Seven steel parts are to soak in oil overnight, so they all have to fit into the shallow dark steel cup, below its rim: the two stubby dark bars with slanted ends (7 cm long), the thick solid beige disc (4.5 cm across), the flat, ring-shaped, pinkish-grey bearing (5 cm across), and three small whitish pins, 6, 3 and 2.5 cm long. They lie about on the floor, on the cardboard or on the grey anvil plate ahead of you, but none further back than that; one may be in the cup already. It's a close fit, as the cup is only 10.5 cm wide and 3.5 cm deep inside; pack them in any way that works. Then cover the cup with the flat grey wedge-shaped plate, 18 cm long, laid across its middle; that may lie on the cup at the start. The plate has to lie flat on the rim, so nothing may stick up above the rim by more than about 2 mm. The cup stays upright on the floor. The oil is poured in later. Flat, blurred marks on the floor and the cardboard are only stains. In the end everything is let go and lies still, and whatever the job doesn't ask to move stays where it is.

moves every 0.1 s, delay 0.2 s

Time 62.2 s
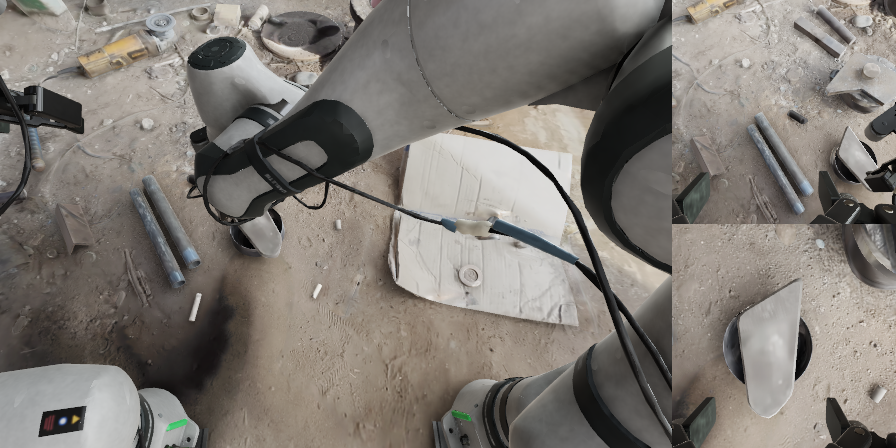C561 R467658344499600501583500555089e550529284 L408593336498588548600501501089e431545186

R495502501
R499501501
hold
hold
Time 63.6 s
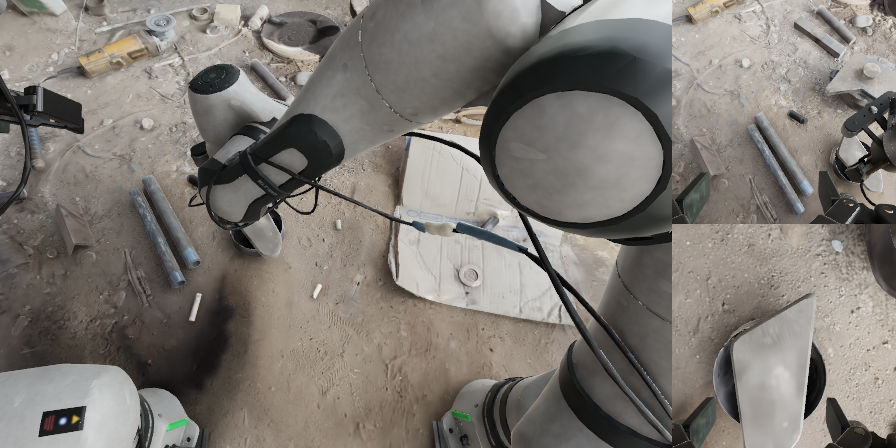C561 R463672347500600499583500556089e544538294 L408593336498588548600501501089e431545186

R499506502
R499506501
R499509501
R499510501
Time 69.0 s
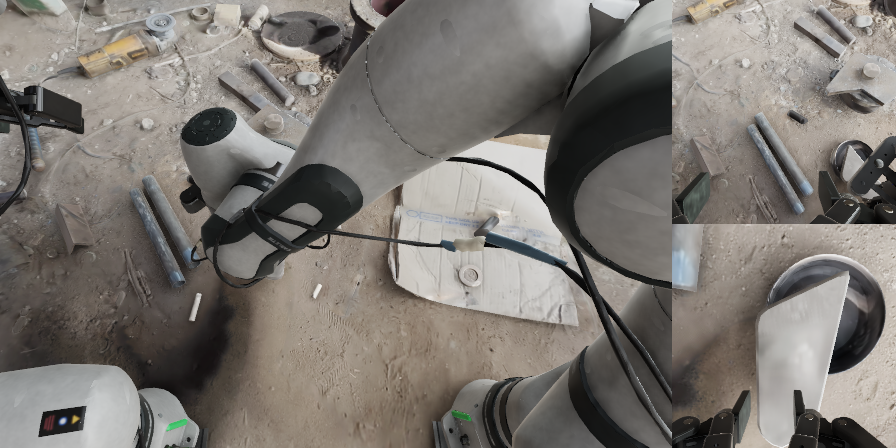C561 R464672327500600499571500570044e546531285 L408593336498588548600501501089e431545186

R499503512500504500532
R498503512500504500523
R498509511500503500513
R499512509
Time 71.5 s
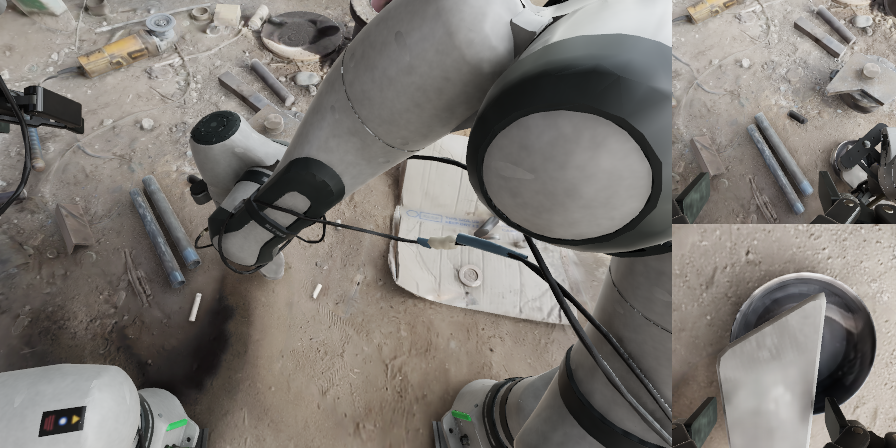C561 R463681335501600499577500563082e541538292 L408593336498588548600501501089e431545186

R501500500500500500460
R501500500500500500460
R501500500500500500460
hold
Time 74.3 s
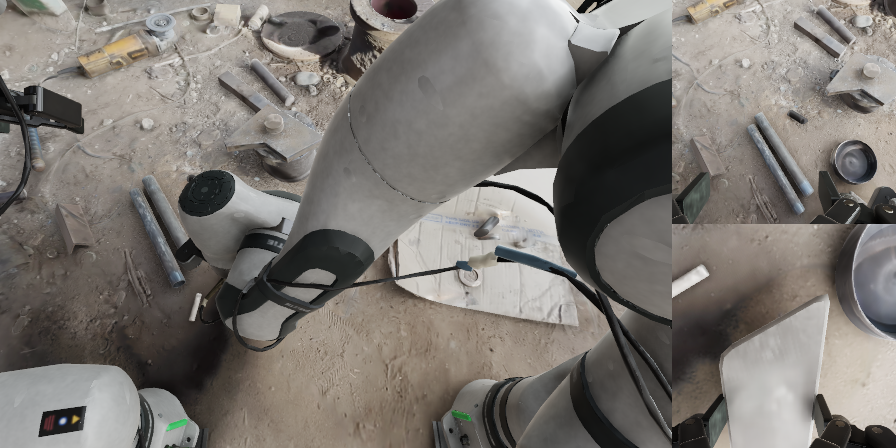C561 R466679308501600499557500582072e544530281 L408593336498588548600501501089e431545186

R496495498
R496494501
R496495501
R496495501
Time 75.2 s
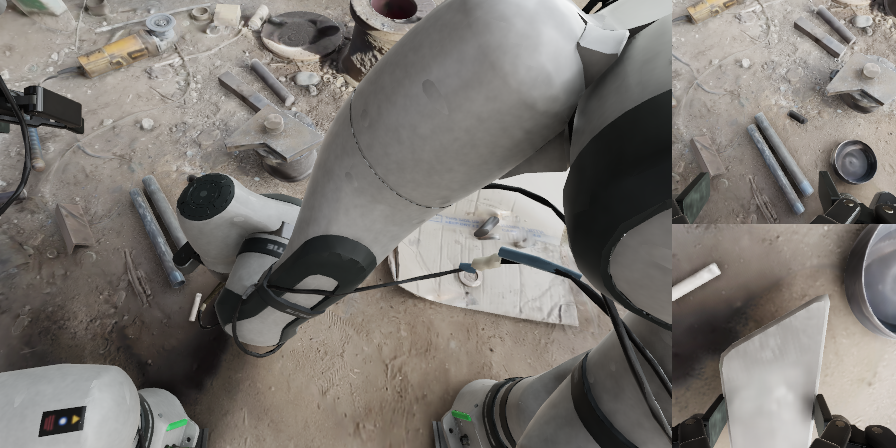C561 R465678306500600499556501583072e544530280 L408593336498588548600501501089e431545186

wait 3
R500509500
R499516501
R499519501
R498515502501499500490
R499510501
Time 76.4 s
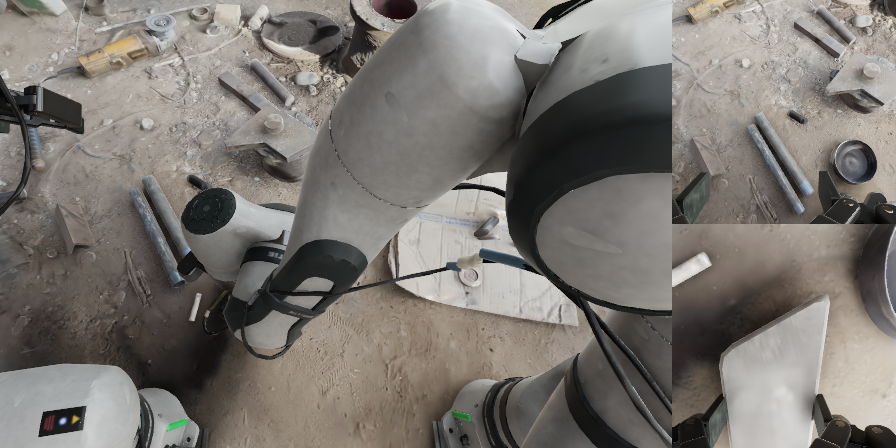C561 R465685306501600499555500583072e540533284 L408593336498588548600501501089e431545186

R499509500
R499509500
R500505501
R499503501
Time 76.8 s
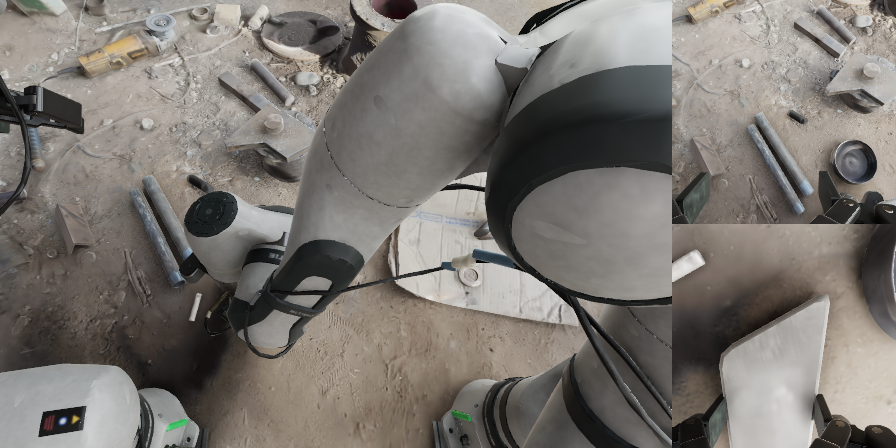C561 R465688306501600499555500583072e539535285 L408593336498588548600501501089e431545186

hold
hold
hold
hold
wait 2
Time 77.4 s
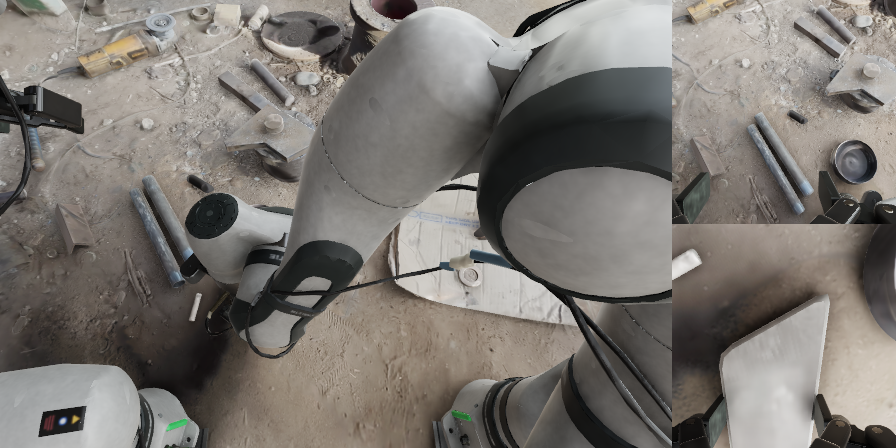C561 R465689306501600500555500583072e538535286 L408593336498588548600501501089e431545186

hold
hold
R500500500500500500518
R500499500500500500518
R500499500500500500518
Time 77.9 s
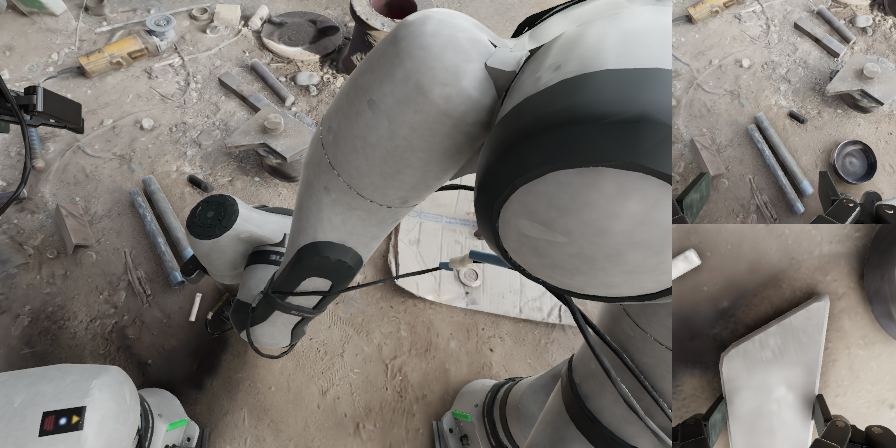C561 R465689306501600500555500583072e538536286 L408593336498588548600501501089e431545186

R502500499500500500512
R504479497
R503453499
R515448501500502500500
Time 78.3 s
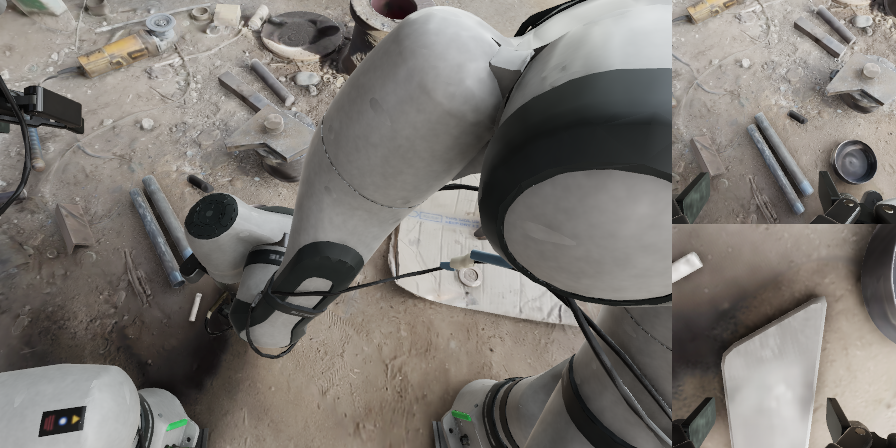C561 R465688306500600500555500583089e540534284 L408593336498588548600501501089e431545186

R527466499499505499500
R534493500498507500500
R535499504499507501500
R536499502500507501500
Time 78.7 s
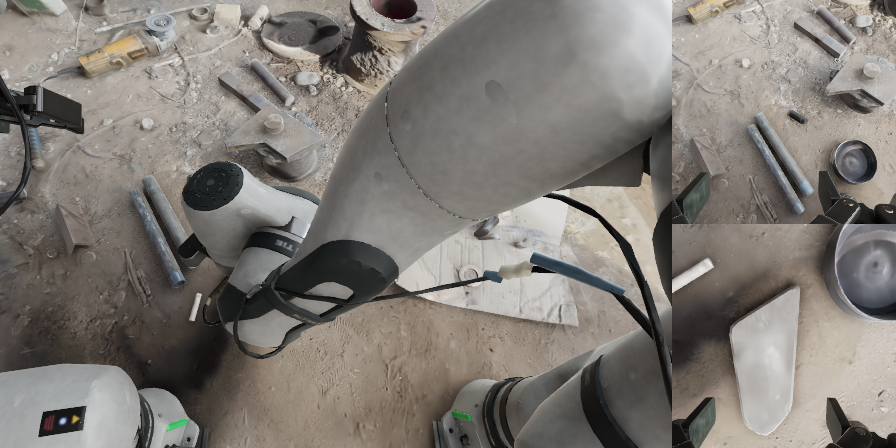C561 R471672307501600500560499580089e550525273 L408593336498588548600501501089e431545186

R537499501500507500500
R535499502500507500500
R535500503500507500500
R536501503500507501500
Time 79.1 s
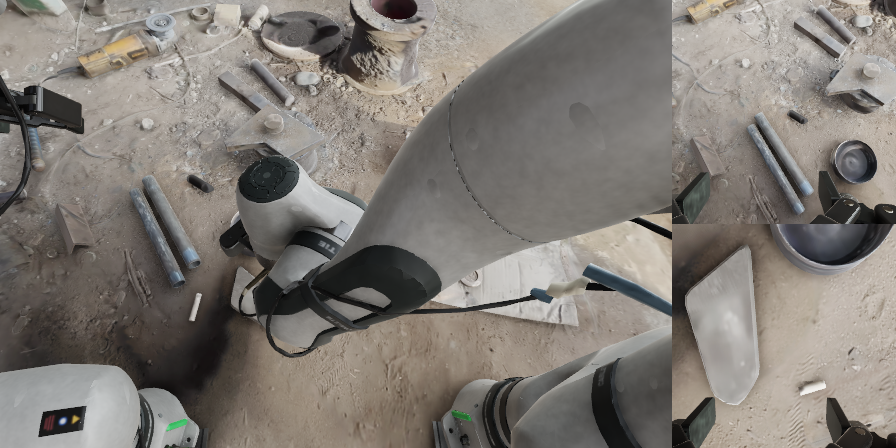C561 R486671308501600500568500573089e556522266 L408593336498588548600501501089e431545186

R537500503500507501500
R536499503500507500500
R536499503500507500500
R536499503500507500500
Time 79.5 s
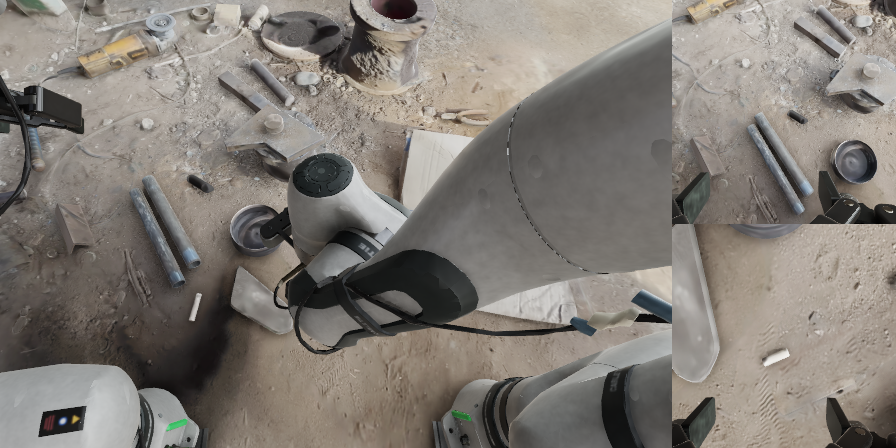C561 R501671310500600500576500565089e561519259 L408593336498588548600501501089e431545186

R537500503500507501500
R536500503500507500500
R536500503500507500500
R536499504500507500500
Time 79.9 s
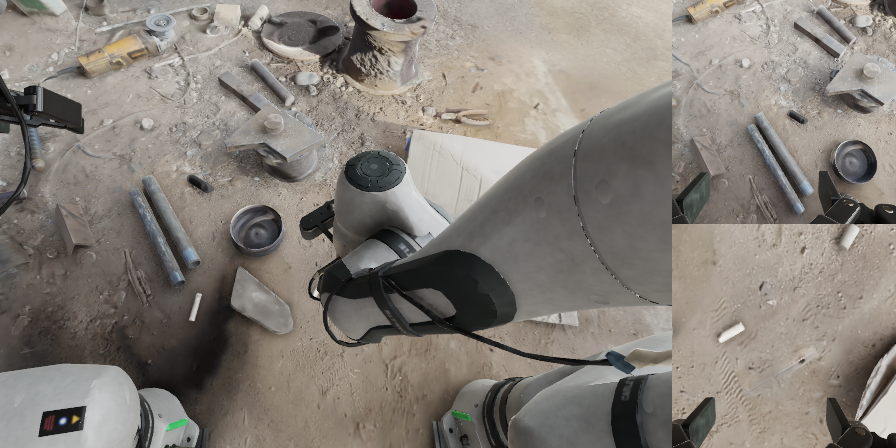C561 R515671311501600499583500556089e565518252 L408593336498588548600501501089e431545186

R537499503500507500500
R533500508500507500500
R530500512500507500500
R530500517500507500500
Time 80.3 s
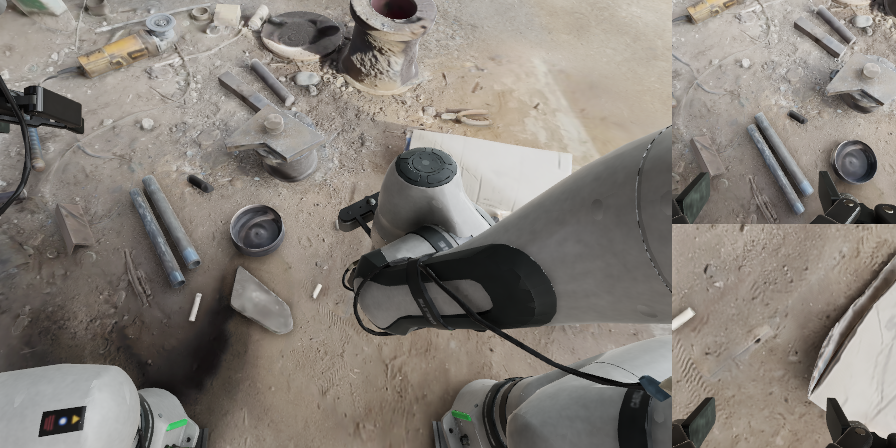C561 R530671313501600500588500547089e569518247 L408593336498588548600501501089e431545186

R531500517500507500500
R533500515500507500500
R534500513500506500500
R523501508500503500500
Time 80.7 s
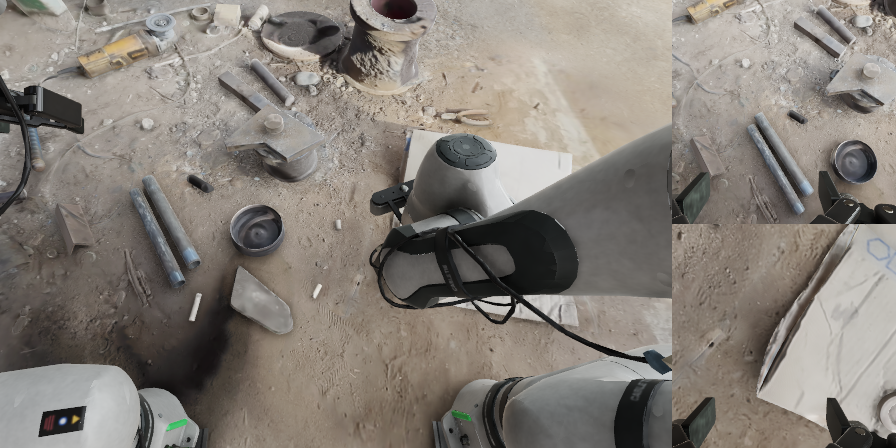C561 R542671319500600499593500537089e570518247 L408593336498588548600501501089e431545186

R524501503500504500500
R528500500500506500500
R528500500501504500500
R527499499501504500500
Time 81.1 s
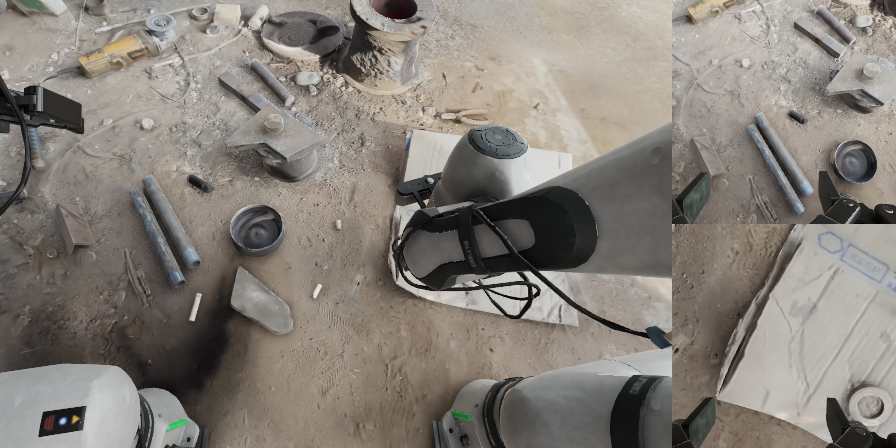C561 R552671322500600499596500529089e571518248 L408593336498588548600501501089e431545186

R529500496500506500500
R528500497500504500500
R525500496500503500500
R521500494501504500500
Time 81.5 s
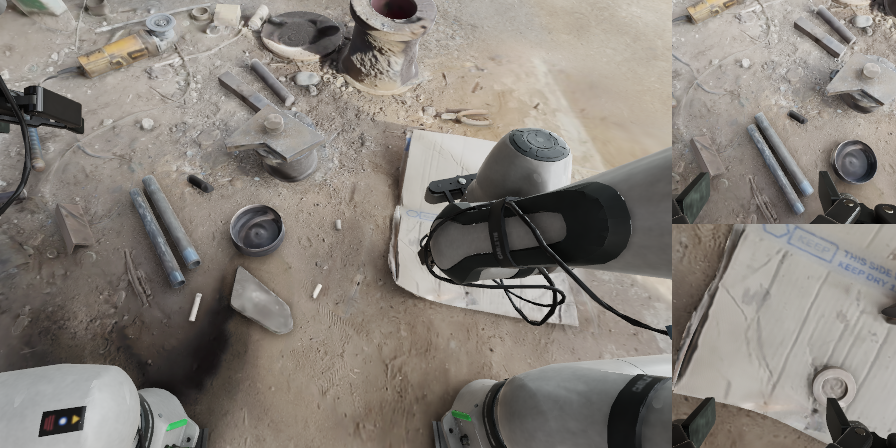C561 R564671322500600499598500522089e572518245 L408593336498588548600501501089e431545186

R525499494501504500500e430512486
R515499495502502500500e429515485
R511500493502502499500e435517487
R515502492501503499500e447516493
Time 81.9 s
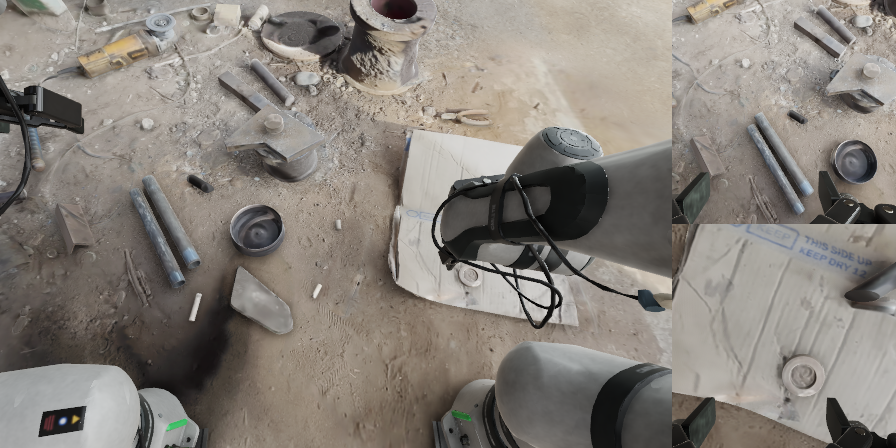C561 R573670321500600499599501517089e562519243 L408593336498588548600501501089e431545186

R515503493e464512498
R510501496500502500500
R507500498e491504502
R507500498500501500500e492503502
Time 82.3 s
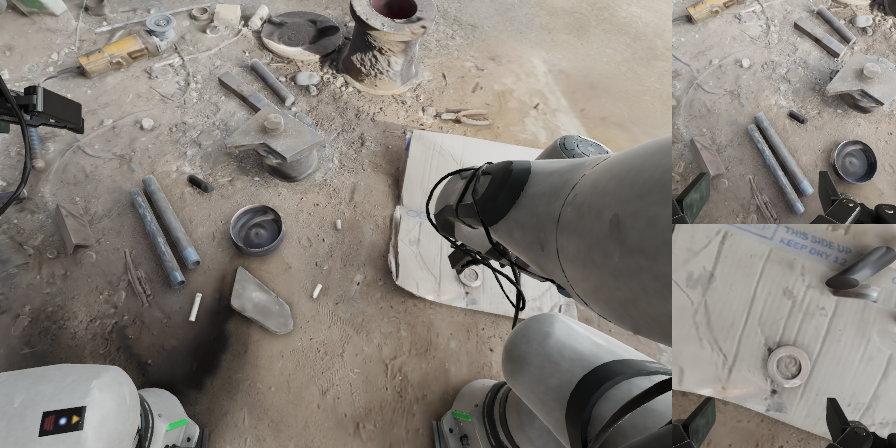C561 R577671318501600500599499514089e544525239 L408593336498588548600501501089e431545186

R506500498500501501500
R507500497499502501500e491504502
R505500498
R502500499
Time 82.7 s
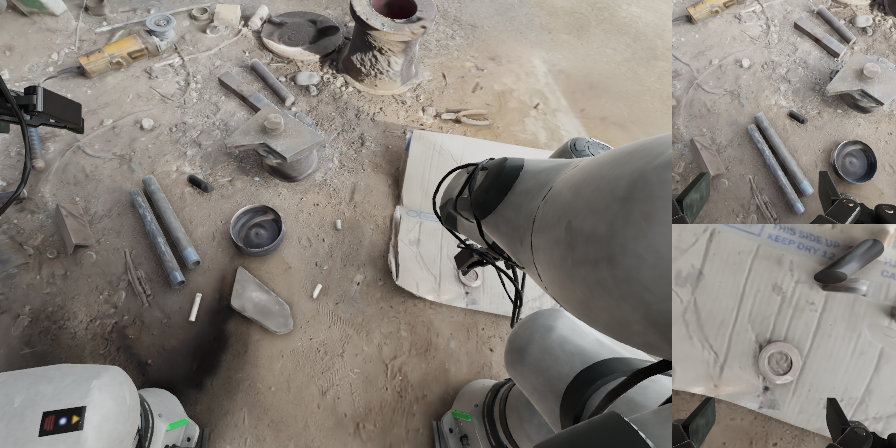C561 R580671318500600500599500512089e540526240 L408593336498588548600501501089e431545186

hold
hold
hold
R499513506500500499485
R499523512500500499485
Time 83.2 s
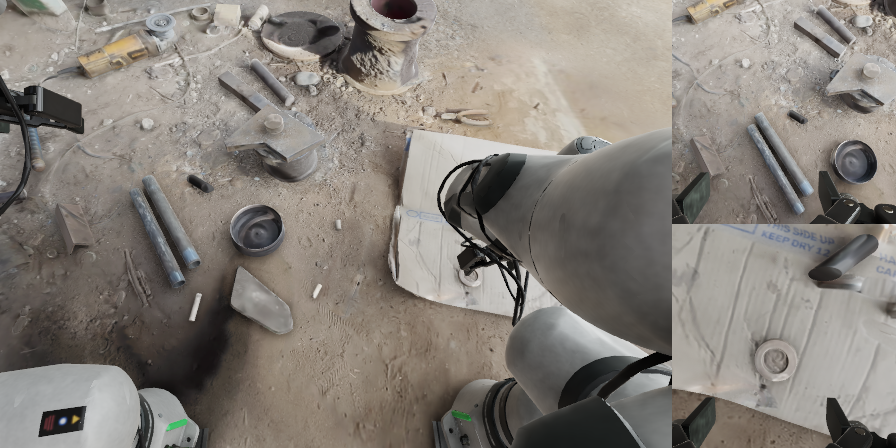C561 R581670317500600499599500511089e540526242 L408593336498588548600501501089e431545186

R499521513501500501487
R502516510
R501515504
R497518503
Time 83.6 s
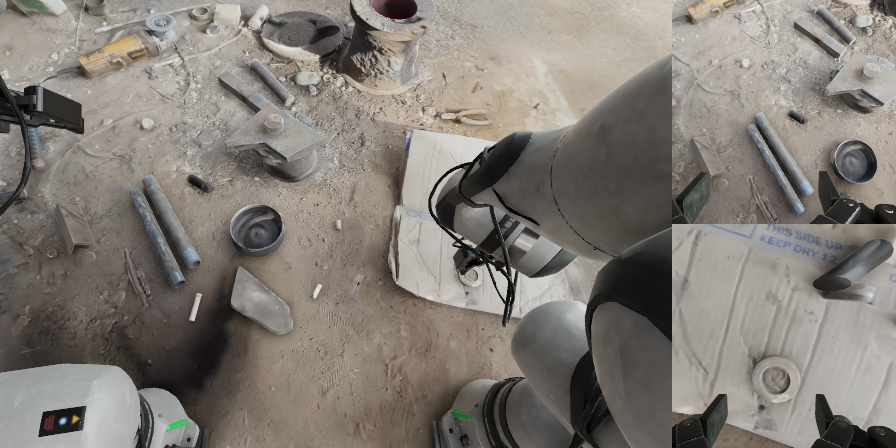C561 R581677321499600500599501511074e549522256 L408593336498588548600501501089e431545186

R500512504
R501509503e519500518
R500508501e515501515
R499508501
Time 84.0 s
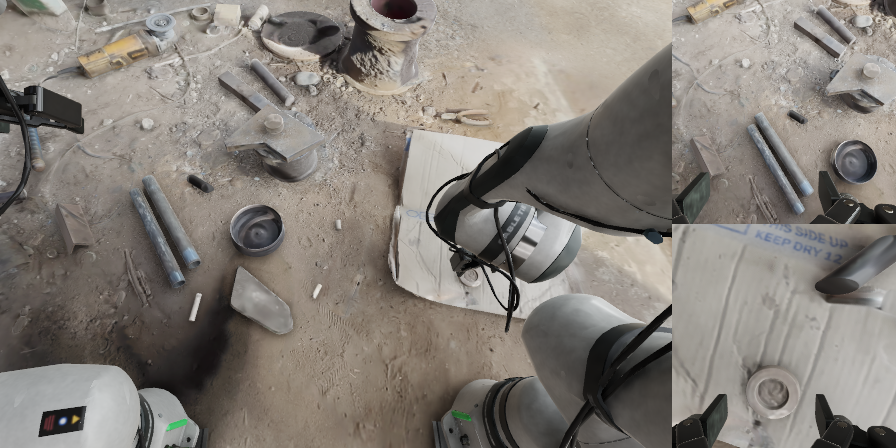C561 R581683322500600500599500511074e560521266 L408593336498588548600501501089e431545186

R500508501
R500508500
R500508501
R499507502
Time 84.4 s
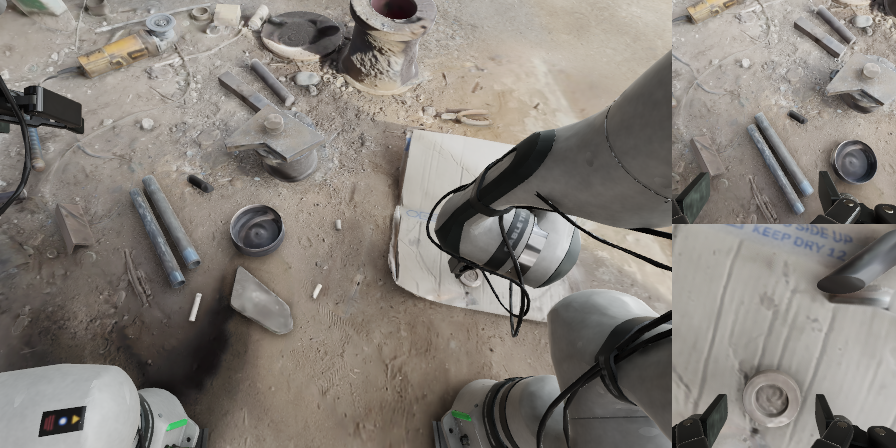C561 R581686322500600500599500511074e566521271 L408593336498588548600501501089e431545186

R499505502e489504509
R499502501
hold
hold
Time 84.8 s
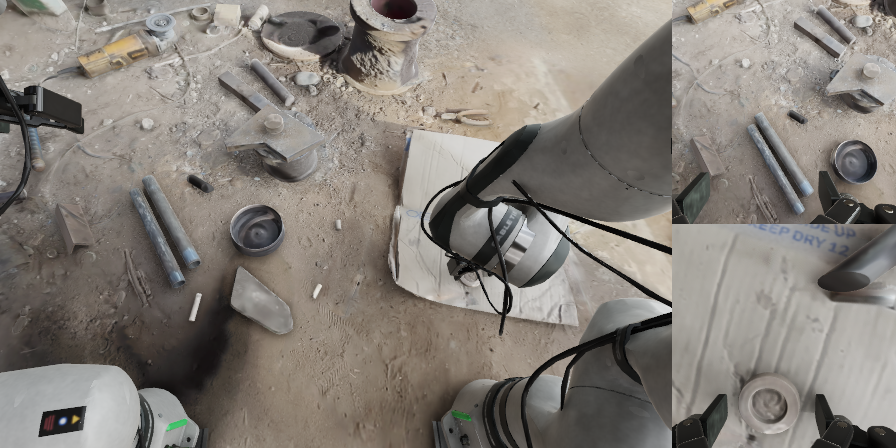C561 R581688322500600500599500511074e564522275 L408593336498588548600501501089e431545186

hold
hold
hold
hold
hold
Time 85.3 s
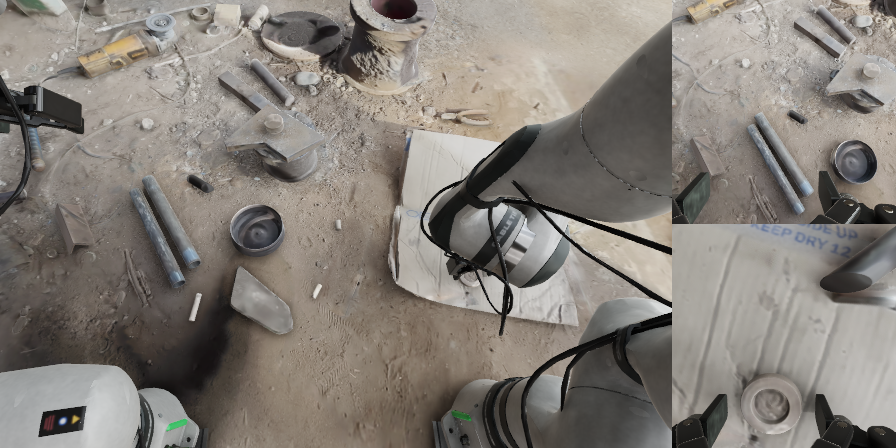C561 R581688322500600500599500511074e565522275 L408593336498588548600501501089e431545186

hold
R500500500500500500460
R500500500500500500460
R500500500500500500460
R500500500500500500460
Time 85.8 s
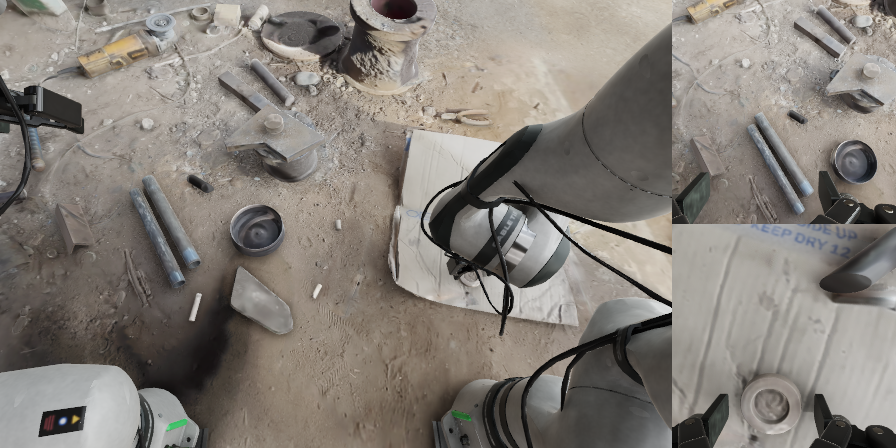C561 R581688322500600500599500511067e565522275 L408593336498588548600501501089e431545186

R500500500500500500460
R500500500500500500460
R500500500500500500460
R500500500500500500460
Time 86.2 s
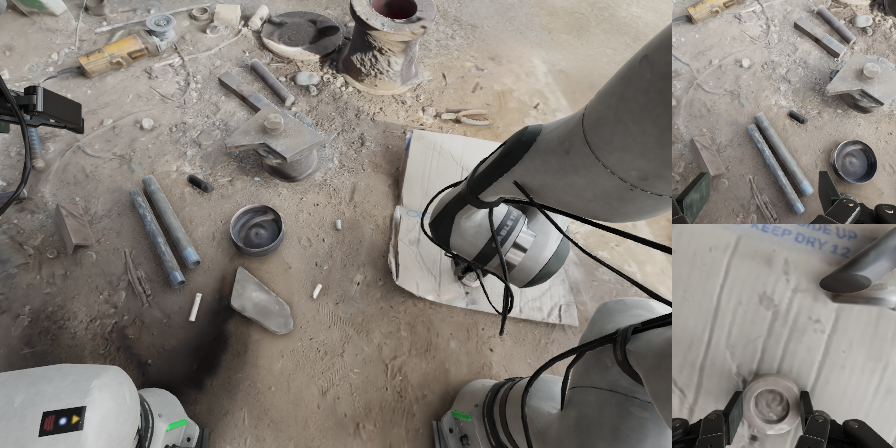C561 R581688322500600500599500511050e565522275 L408593336498588548600501501089e431545186

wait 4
R503499496498500499490
R496474504501500500490
R497476502500500500490e461497458
R493453509e417508417
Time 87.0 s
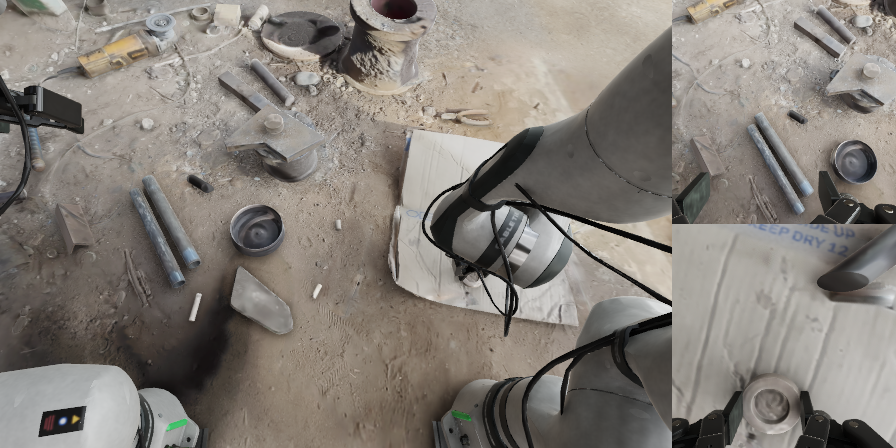C561 R581688321501600499599499511050e563522274 L408593336498588548600501501089e431545186

R481446517504500501490e410514406
R465440526506500503490e416518398
R459446530508499505490e440516409
R447457530508498506490e461514425
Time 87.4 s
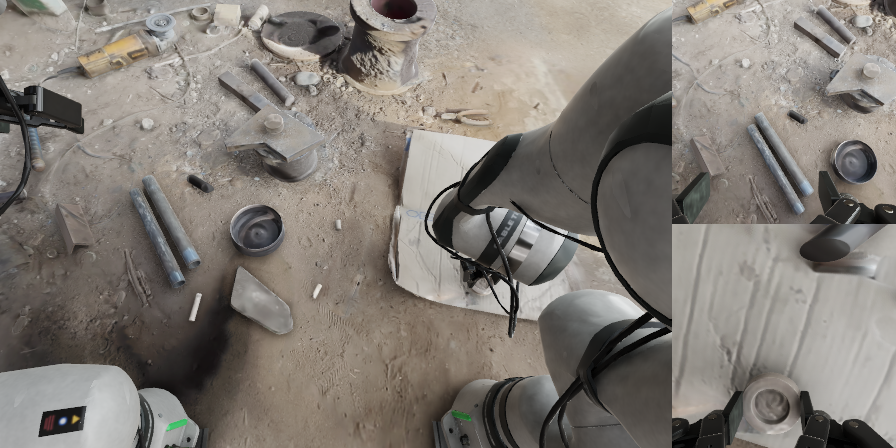C561 R584684317505600493599496510050e551523265 L408593336498588548600501501089e431545186

R445473523505498505490e479510450
R455492512
R472503506
R468500512
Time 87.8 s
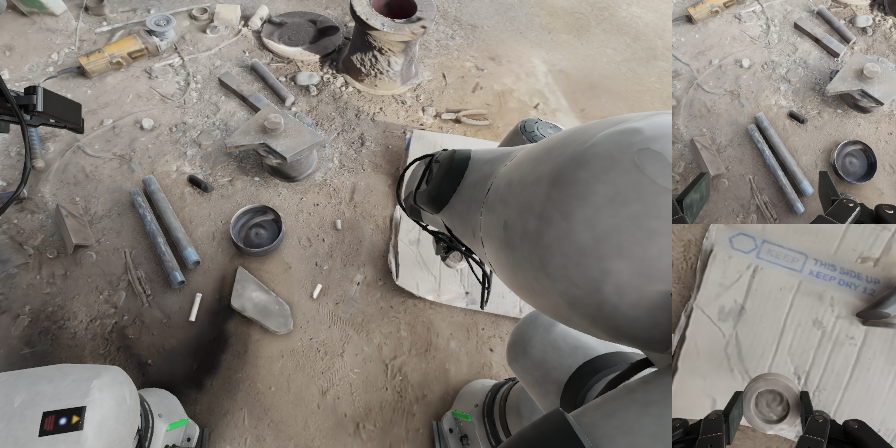C561 R566671326501600500599499512050e537527242 L408593336498588548600501501089e431545186

R463499512
R464500509
R466500510
R466500511
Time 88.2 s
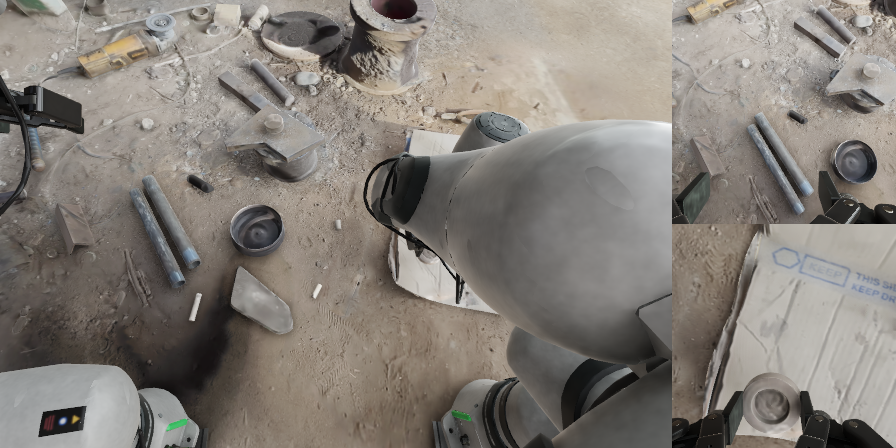C561 R552672329500600500599500512050e536528243 L408593336498588548600501501089e431545186

R465500511
R465500511
R465500510
R466501510
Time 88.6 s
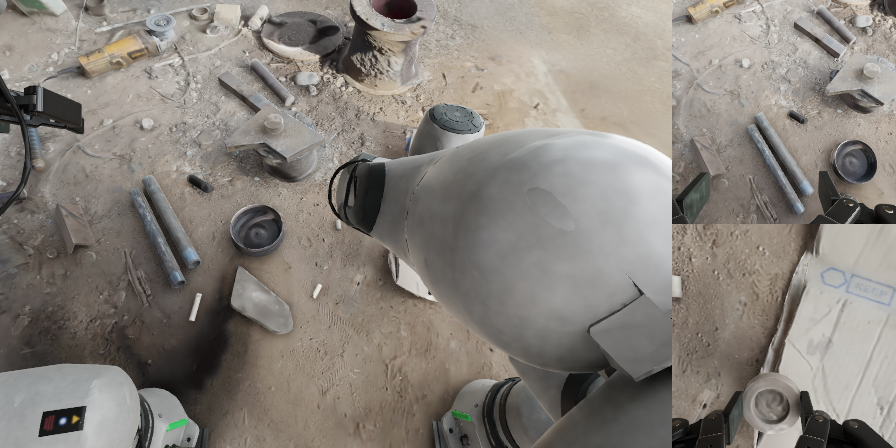C561 R538672333500600500599500512050e534529243 L408593336498588548600501501089e431545186

R466501510
R466501511
R465500511
R466500511
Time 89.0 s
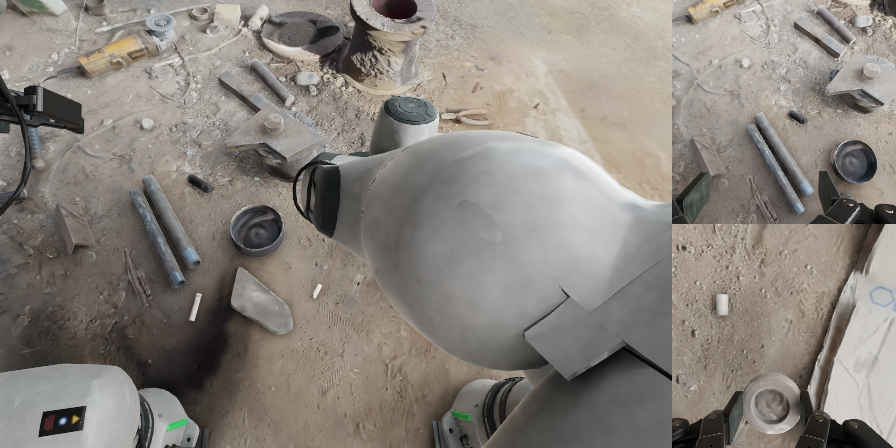C561 R524672337500600500599500511050e530531245 L408593336498588548600501501089e431545186

R466501510
R465501510
R465501510
R465501511
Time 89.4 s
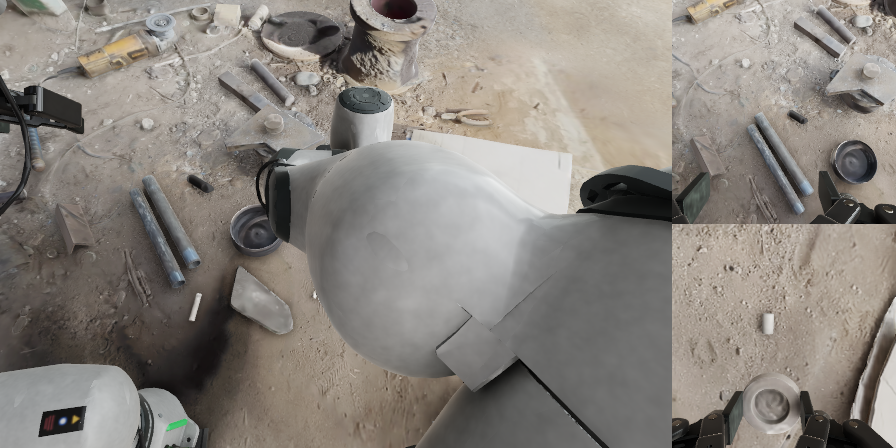C561 R512671340500600500599500512050e525535246 L408593336498588548600501501089e431545186

R465502510
R465502510
R464502510
R465502510
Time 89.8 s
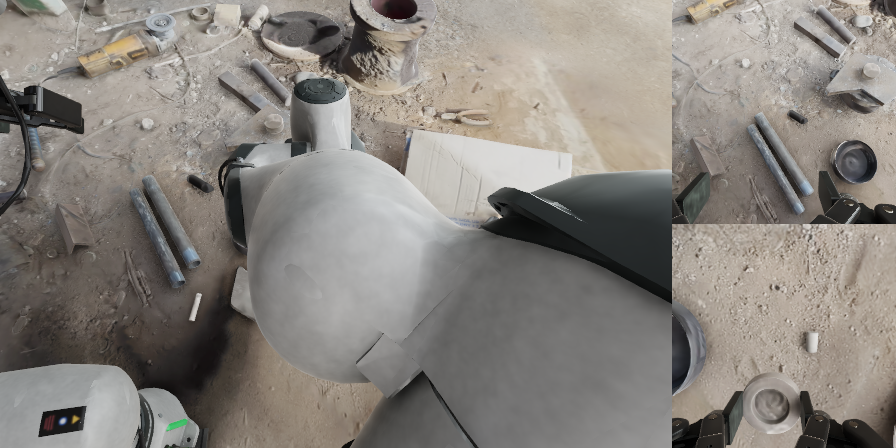C561 R496671344501600500599499512050e519540247 L408593336498588548600501501089e431545186

R464502510
R464502510
R464502510
R467502509
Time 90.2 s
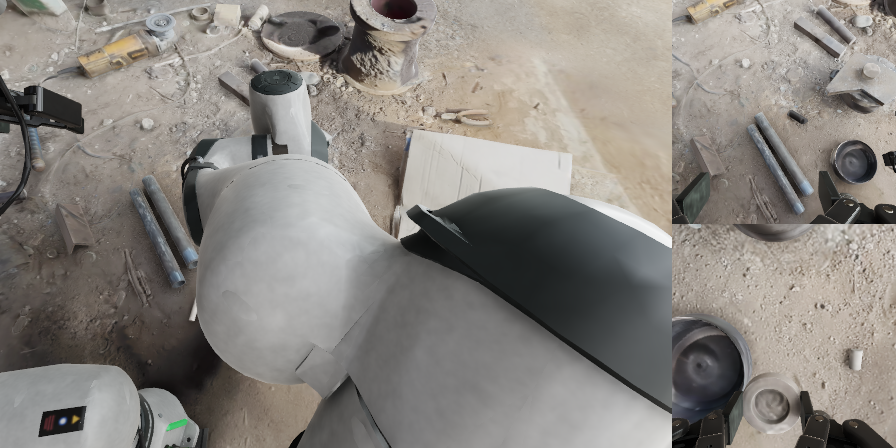C561 R482671348501600500599499512050e513546249 L408593336498588548600501501089e431545186

R473502507
R478502505
R488502503
R489502502
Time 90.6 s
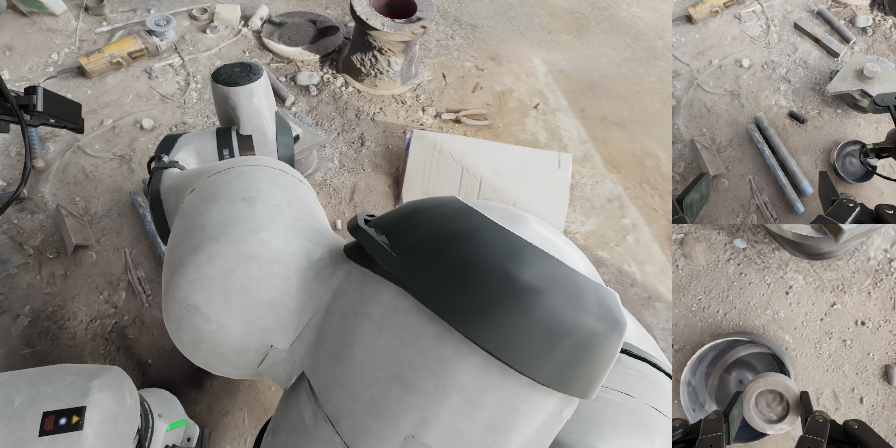C561 R470671351501600500599499511050e509551252 L408593336498588548600501501089e431545186

R490502502
R487502503
R490503502
R492503502
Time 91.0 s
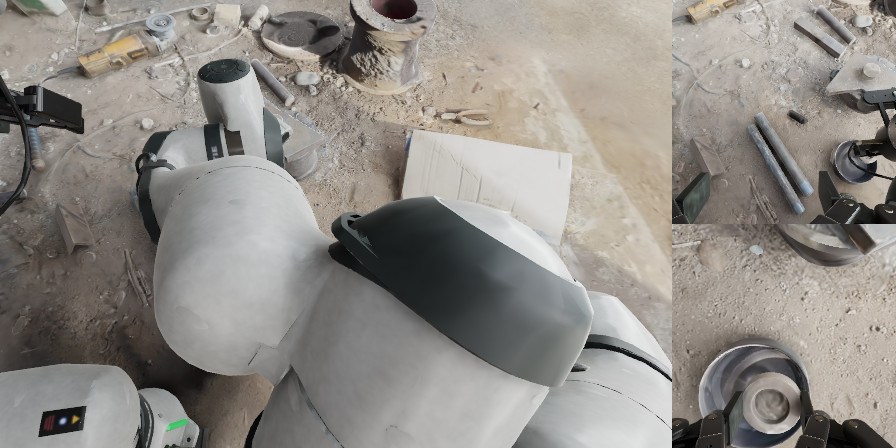C561 R465671353501600500599499511050e508553253 L408593336498588548600501501089e431545186

R492502501
R491502502
R491502502
R494502501
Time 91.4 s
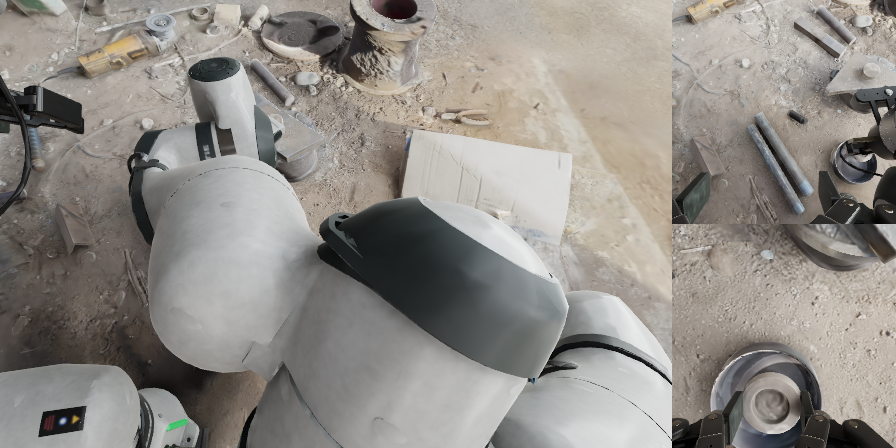C561 R462672354501600500599499511050e507555254 L408593336498588548600501501089e431545186

R498502499
R500502499
R500502499
R499502499
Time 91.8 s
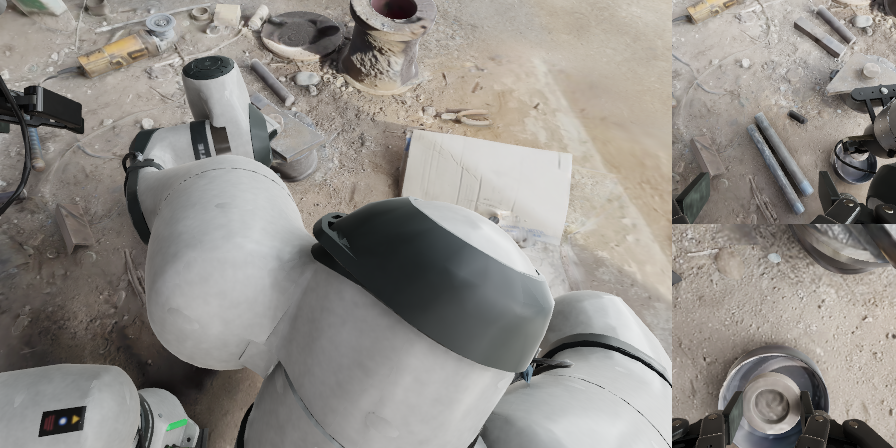C561 R460672354501600500599499511050e506556255 L408593336498588548600501501089e431545186

R499502499
R499502499
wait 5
R500509499
R501518497
R501525499
